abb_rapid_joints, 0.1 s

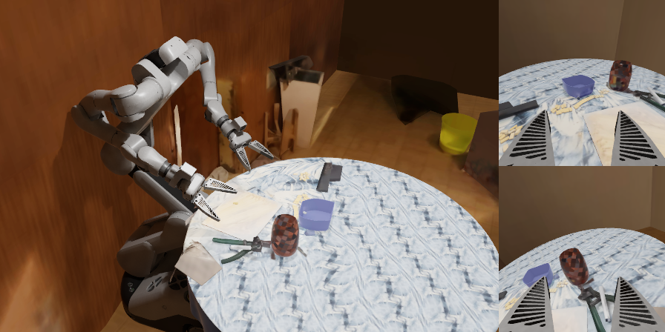R joints -126 17 9 -164 16 -23 12, 335 -264 189, 92 -1 -38, -13 -95 -29, 119. L joints 120 72 -5 -150 -37 -2 31, 342 99 144, 82 -43 -39, -47 -88 0, 119. Camera 855 -1468 1255, -28 78 -56, 94 34 0
T_ROB_R: MoveAbsJ [-126.4,16.7,8.5,-164.4,16.5,-23.4,12.0], vmax, fine, tool0;
T_ROB_R: g_MoveTo 118.6;
T_ROB_L: MoveAbsJ [120.4,72.3,-4.7,-149.8,-37.2,-2.2,30.7], vmax, fine, tool0;
T_ROB_L: g_MoveTo 119.0;

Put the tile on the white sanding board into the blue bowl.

T_ROB_L: MoveAbsJ [106.4,73.3,3.5,-148.5,-37.1,4.2,21.9], vmax, fine, tool0;
